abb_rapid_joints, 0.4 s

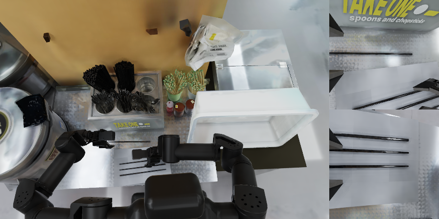R joints -51 -15 88 -101 -31 63 18, 275 120 50, -5 42 -91, 100 9 -1, 47. L joints -15 67 -38 -99 1 8 -56, 383 308 95, 11 -43 -90, -99 3 -13, 52. Camera 62 10 1297, 38 0 -93, -4 -100 -2
T_ROB_R: MoveAbsJ [-51.0,-14.5,88.2,-101.4,-30.6,62.7,18.5], vmax, fine, tool0;
T_ROB_R: g_MoveTo 47.4;
T_ROB_L: MoveAbsJ [-15.4,67.1,-37.8,-99.2,1.4,7.6,-55.6], vmax, fine, tool0;
T_ROB_L: g_MoveTo 52.3;

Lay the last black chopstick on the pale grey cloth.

T_ROB_R: MoveAbsJ [-50.7,-15.2,87.2,-102.2,-30.9,62.3,18.3], vmax, fine, tool0;
T_ROB_R: g_MoveTo 47.9;
T_ROB_L: g_MoveTo 53.3;
